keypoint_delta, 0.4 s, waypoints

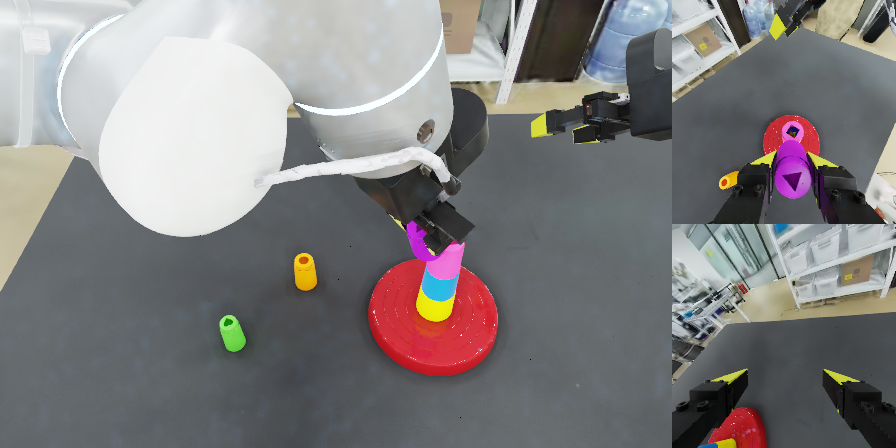R 289 403 513, -52 66 53, 85 40 34, 85. L 82 383 325, 29 93 23, 62 0 -78, 33. Camera 592, -2 75 66, 100 2 0

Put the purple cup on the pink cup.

L508501504491500511510500488
